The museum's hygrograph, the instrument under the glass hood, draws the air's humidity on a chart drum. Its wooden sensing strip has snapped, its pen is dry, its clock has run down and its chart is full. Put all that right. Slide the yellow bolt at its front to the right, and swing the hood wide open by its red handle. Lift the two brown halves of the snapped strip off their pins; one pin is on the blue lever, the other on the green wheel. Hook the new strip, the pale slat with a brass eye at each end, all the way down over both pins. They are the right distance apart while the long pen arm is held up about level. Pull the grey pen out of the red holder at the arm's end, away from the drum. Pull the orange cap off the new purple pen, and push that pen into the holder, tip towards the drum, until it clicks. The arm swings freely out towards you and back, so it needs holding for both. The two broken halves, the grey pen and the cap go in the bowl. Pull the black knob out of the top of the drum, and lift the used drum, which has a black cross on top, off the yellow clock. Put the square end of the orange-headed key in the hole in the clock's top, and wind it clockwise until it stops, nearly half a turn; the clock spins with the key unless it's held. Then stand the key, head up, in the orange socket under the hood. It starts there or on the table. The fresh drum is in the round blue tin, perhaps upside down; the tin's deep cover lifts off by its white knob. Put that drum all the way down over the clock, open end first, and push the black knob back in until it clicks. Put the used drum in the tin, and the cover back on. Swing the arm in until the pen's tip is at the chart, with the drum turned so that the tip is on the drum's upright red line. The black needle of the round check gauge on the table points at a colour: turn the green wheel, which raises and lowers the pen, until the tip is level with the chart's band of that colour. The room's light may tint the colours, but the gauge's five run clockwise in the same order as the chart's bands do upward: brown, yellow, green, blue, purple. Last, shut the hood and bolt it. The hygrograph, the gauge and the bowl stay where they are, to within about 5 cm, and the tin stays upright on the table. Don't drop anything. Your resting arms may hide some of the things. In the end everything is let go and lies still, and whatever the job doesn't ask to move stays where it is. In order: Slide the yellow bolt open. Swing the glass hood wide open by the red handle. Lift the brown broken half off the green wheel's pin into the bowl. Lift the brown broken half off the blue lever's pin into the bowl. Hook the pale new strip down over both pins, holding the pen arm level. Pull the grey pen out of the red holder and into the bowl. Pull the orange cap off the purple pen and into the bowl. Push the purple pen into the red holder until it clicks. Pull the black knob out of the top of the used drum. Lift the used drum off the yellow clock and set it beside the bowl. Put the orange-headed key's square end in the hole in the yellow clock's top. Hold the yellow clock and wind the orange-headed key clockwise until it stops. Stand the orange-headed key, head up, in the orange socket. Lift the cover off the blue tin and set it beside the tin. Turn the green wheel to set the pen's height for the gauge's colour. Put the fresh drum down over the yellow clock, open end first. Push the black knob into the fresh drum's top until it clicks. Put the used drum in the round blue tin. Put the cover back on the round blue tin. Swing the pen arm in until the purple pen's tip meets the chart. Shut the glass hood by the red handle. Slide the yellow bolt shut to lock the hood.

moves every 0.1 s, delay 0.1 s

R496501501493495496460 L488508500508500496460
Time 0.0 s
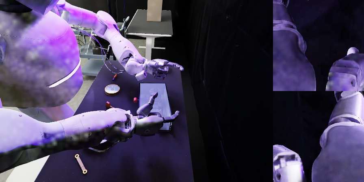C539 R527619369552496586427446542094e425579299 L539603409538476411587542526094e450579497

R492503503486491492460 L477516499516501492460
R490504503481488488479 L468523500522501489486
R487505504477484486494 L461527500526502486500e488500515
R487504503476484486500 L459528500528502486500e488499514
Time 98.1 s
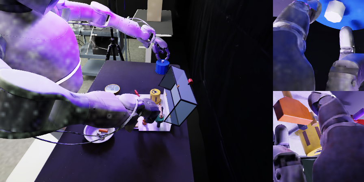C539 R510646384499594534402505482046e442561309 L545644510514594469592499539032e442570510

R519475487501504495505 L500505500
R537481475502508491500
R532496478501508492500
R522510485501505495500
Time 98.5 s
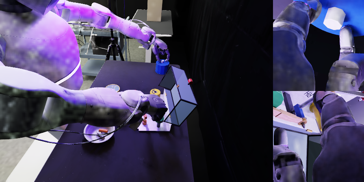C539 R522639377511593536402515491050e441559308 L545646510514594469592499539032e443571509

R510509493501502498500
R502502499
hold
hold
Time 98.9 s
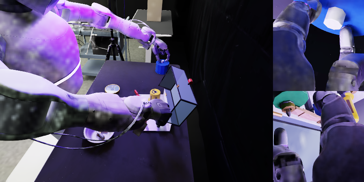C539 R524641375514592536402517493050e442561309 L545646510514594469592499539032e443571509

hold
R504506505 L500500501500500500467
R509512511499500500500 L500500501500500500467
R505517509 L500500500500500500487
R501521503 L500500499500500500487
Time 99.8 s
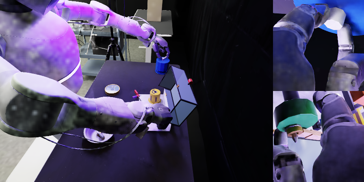C539 R527650378514593535402517493050e444567315 L545637509513594469592500538015e440567513

L500464502
L501464502
L484476484
L467488467
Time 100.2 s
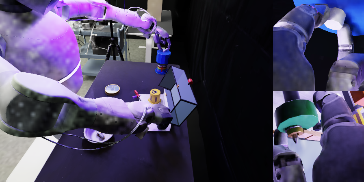C539 R527650378514593535402517493050e444567315 L543624506514594469592499538015e434561518

L462499465
L464506466500500500490
L466514468
L469517470
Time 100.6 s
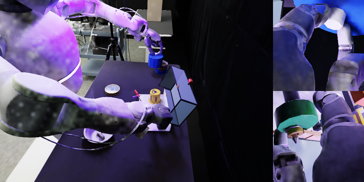C539 R527650378514593535402517493050e444567315 L527626490513594469593499538015e424558524

L484528484
L497537498
L500537500
L500534499
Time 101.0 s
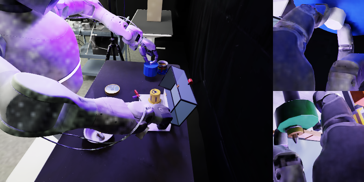C539 R527650378514593535402517493050e444567315 L523640486513594469592500538015e424560524

L500521499
L500509499
L501503499
hold
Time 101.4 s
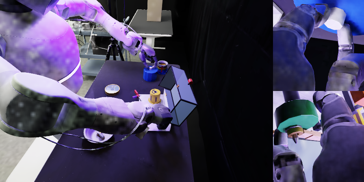C539 R527650378514593535402517493050e444567315 L523646486513594469592500538015e426563522

hold
hold
hold
R500500500500500500482 L500499500499500500540
R500500500500500500482 L500499500499500500540
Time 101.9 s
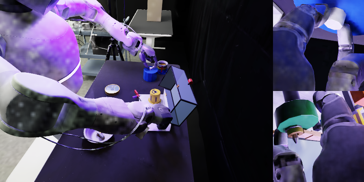C539 R527650378514593535402517493042e444567315 L523646486513594468592500538023e426563522

R500500500500500500494 L500500501500500500540
R500500500500500500495 L500500501500500500540
R500500500500500500495 L500500500500500500531
R500500500500500500495 L500500500500500500513
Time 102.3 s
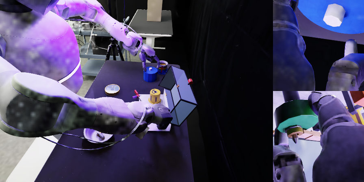C539 R527650378514593535402517493041e444567315 L523646486513594468592500538086e426563522

R500500500500500500505
hold
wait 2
L500489500
L500478500
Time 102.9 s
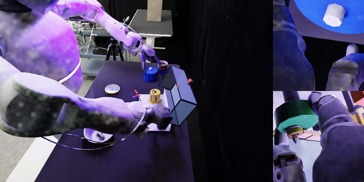C539 R527650378514593535402517493041e444567315 L523644486513594468593500538088e426563522

R500500500500494500500 L512482518509506498500
R500500500500487500500 L523490534517512496500
R499500500500487501500 L528496539521515495500
R499500500500489501500 L530502542523516495500
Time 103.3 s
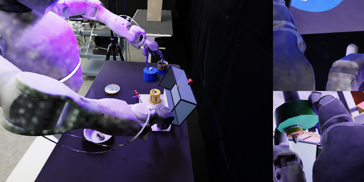C539 R527650378508593537404517479041e445568316 L531639499515598488597488522088e428562521

R500500500500494500500 L527509537520514496500
L523513531517512496500
L516511521512509497500
L511507513507506498500
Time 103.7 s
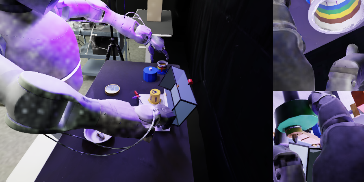C539 R527650378506593537405517474041e445568318 L540643513520597510598480500088e436564517

L506503506503503499500
hold
hold
hold
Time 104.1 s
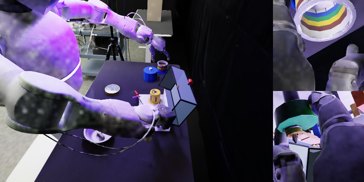C539 R527650378506593537405517474041e445568318 L542644515521597512598479497088e438566515

R500500500500500500514 L502502497493494502500
R500500500500500500512 L504503495486487504500
R500500500500500500505 L504503493483484505500
L505503493481482505500
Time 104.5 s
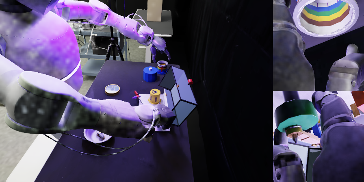C539 R527650378506593537405517474048e445567317 L543645513516599498597484517088e440568513

R500483500 L503513497489490503500
R500466500 L500523499498498501500
R485460500501499497500 L499520498
R467460501502497494500 L500514499
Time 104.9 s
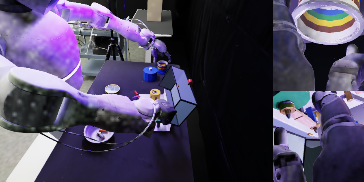C539 R523639379507592538406519473048e443561312 L544652512514598490596489527088e442572510

R472469499502498494500 L500507500
R481478499502499496500 L500502499
R490489499
R499497499
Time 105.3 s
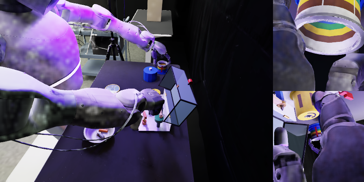C539 R514629378512591541408525471048e437554302 L544654512514598490596489527088e443573508

hold
hold
R500497508506501508535 L500500500500500500467
R500495517512502516535 L500500500500500500467
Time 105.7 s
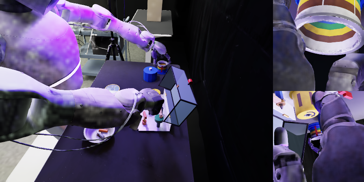C539 R514628380507589544406521473067e438555303 L544654512514598490596489527069e443573508

R500494524516502523516 L500500500500500500489
R499493528519502527500 L500500500500500500491
R499492530521502527500 L500500500500500500491
R499493530521502528500 L500500500500500500491
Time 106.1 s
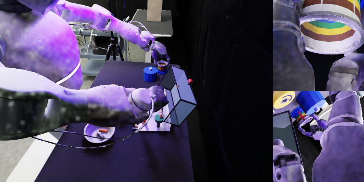C539 R514625391478571567403490478082e442561310 L544654512514598490596489527067e442572509

R499493531520501528500 L500484500
R499493531520502528500 L500468500
R498493531521502528500 L493462490495499496490
R498493530520502527500 L486462476490498493490
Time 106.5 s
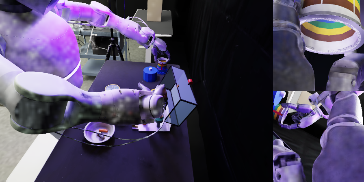C539 R514622404457532585414457473082e446571321 L543643509516598486596488527067e437568514

R498493529519502526500 L479465467486497491490
R499493528519502526500 L475468459483498489490
R499495521514501519500 L473476455481497488490
R499497514509500512500 L472482452480496487490
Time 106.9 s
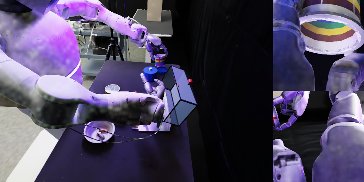C539 R513619415455493589432438461082e447579331 L533629490533587463592480534067e425562523

R500498507505500506500 L471486450480497487490
R499500503 L471487450479497487490
L471488449479497486490
L470488449480497486490
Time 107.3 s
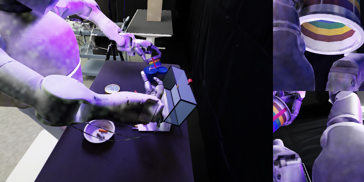C539 R513619417456487589436436459082e447582334 L521622467552562441585473546067e419563525

L470488447479497487490
L471489447479497487490
L474491452481498489490
L471491455479496488490e447587469
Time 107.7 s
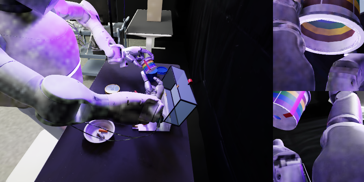C539 R513619417456487589436436458082e447582334 L511617445561534428579472554067e415578520

L475493467483495491490e452571467
L483498481488496495490e465545472
L493499491495498498490
L499500498
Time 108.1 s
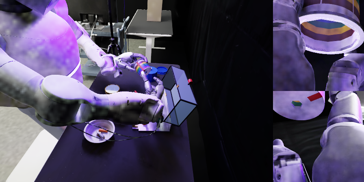C539 R513619417456487589436436458082e447582334 L504615435567515427574474562067e403598511

hold
hold
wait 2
R495499506501501499500
R490499513503501498500
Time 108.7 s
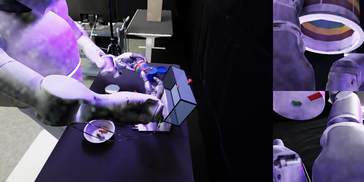C539 R512618418456486589435437458082e447582334 L504615435567515427573474563068e402598511

R489499516
R490498519
R494498514
R496499509
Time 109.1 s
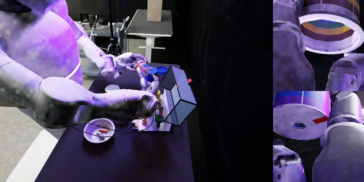C539 R508618425456485589434438457082e446582333 L504615435567515427573474563068e402598511

R498500504
hold
hold
hold
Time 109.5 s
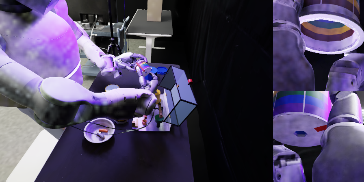C539 R508617426456485589434438457082e446582333 L504615435567515427573474563068e402598511

R500500500499500500466
R500500500500500500466
R500500500500500500485
R500500500500500500485
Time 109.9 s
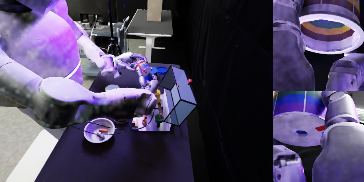C539 R508618426457485589434438457068e446582333 L504615435567515427573474563068e402598511

R500500500500500500485
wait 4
L500500500500500500518
L500500500500500500518
L500500500500501500510
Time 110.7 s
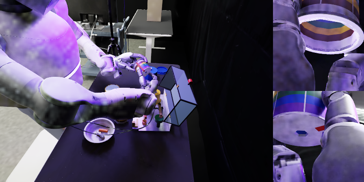C539 R508618426457485589434438457068e446582333 L504615435567515428573474563079e402598511

hold
hold
hold
hold
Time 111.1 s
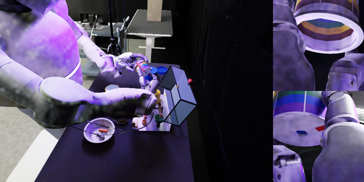C539 R508618426457485589434438457068e446582333 L504615435567515427574474562081e402598511

L493498507
L486497515
L483496519e477491509
L482496520e473491508
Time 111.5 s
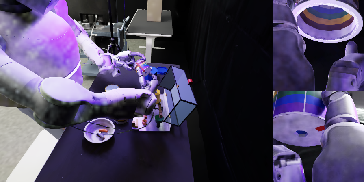C539 R508618426457485589434438457068e446582333 L499613440567515427574474562081e398594515

L481500524
L482501528
L490500516e485491504
L497500503e492502498
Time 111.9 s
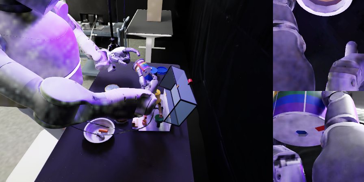C539 R508618426457485589434438457068e446582333 L493613449567515427574474562081e390589518

hold
hold
hold
R503502499493500494490 L498501498506507503478
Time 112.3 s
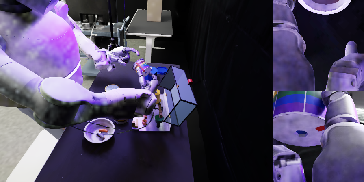C539 R508618426457485589434438457068e447581333 L493613449567515427574474562081e389586519

R506504499487499488490 L496502496512514506478
R510505498482498482490 L495502494518519508493e513463519
R510507499478498479490 L494503492522523510500e520455519
R511506498477498479490 L494504493522525510500
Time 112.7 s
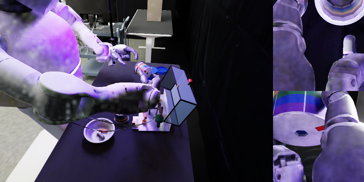C539 R511620426455520587420447471068e449574332 L491614447541542419591473532060e395573525

R512507497477498479490 L494503492522525510500
R512507498477498479490 L494503492522524510500
R511507499477498478490 L494502492522525510500
R511506499477498478490 L496501494521524509500
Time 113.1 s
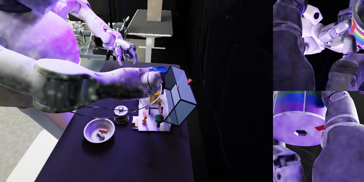C539 R516624425467562571406469484068e452564333 L487617443501572430598486487060e406562528

R511506498477498479490 L497499493519522508500
R511506498477498479490 L498498493514516506500
R511507499477498479490 L499498495509510504500
R511507500477497479490 L499500498504505502500
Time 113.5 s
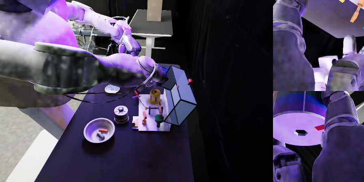C539 R521627424491590543401496487068e454554338 L486617442478584451592502461060e410571525

R511506499477497478490
R510506499479498479490
R509507500480498482490
R506510500487498488490
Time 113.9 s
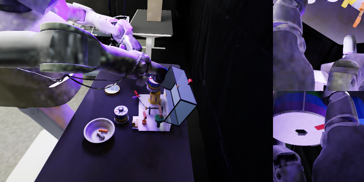C539 R525630423519597511404521481068e455550346 L486617441477585452592502460060e412573525

R503512500493499493490e501512506
R502507499497500497490e500511500
R501502500
hold
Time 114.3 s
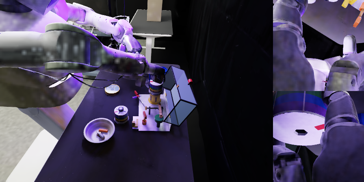C539 R526633423525597506406526479068e456551349 L486617441477585452592502460060e412573525

hold
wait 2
R500502500
R500505501500499501490
R500510500
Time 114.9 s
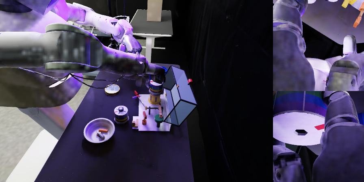C539 R526634424525597506406526478068e456553349 L486617441477585452592502460060e412573525

R499514499
R499519500e499521499
R500524500e498526500
R500526499
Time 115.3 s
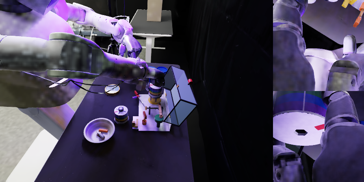C539 R526642423524597506406525478068e455559350 L486617441477585452592502460060e412573525

R500525500
R500517500
R500509500
R500503500e498509496
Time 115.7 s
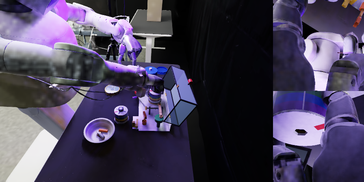C539 R526650424524597506406525478068e454565352 L486617441477585452592502460060e412573525

R500501499e499507495
hold
hold
hold
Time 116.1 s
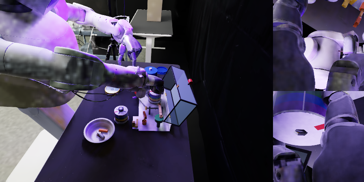C539 R526650424525597506406525478068e454567351 L486617441477585452592502460060e412573525

R500500500500500500515 L500499500500500500478
R500500500500500500515 L500499500500500500478
R500500500500500500508 L500500500500500500493
hold
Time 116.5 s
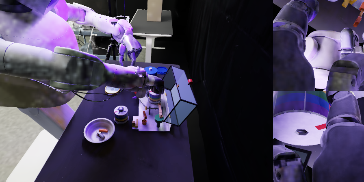C539 R526650424525597506406525478078e454567351 L486617441477585452592502460037e412574524

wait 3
L496507485
L491514471
R500484500 L487521457
R500468500 L484526447
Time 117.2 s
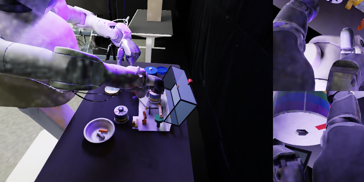C539 R526647424524597506406525478078e454565347 L483623430477585452592502460037e413582520

R494476473502500502500e499485461 L482526443
R485491447504499504500e492489440 L483526443
R484495435505500505500 L484524447e512528472
R483493436506499505500 L485522452e512522473
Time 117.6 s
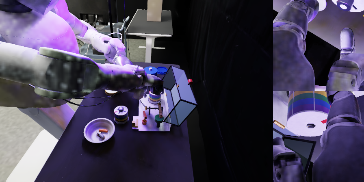C539 R520641406519598512405521478078e451559330 L475634406477585452592503460037e416596509

R483493435505499505500 L491515466
R482494435505499505500 L494509477
R482494436505499505500 L497505489
R482494435505499505500 L499501497
